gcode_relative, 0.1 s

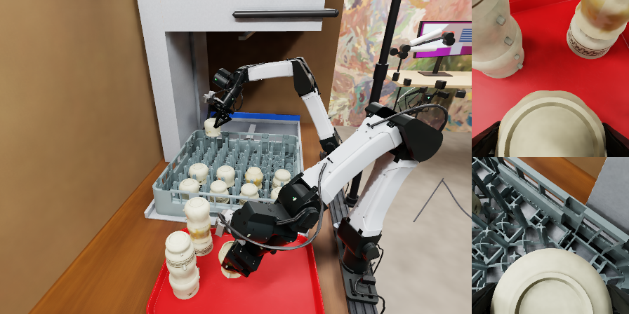R 516 -263 190, 50 43 -75, 65 -76 0, 73. L 308 332 100, 63 -19 -75, -24 -97 5, 64. Camera 207 764 624, 17 -85 -49, -98 -19 -2

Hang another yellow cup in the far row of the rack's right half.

T1 G91 G1 X0.0 Y0.0 Z0.3 A0.1 B-0.2 C-0.4 S31.6
T2 G91 G1 X2.6 Y-22.3 Z11.0 A-0.5 B1.2 C-2.8 S22.8
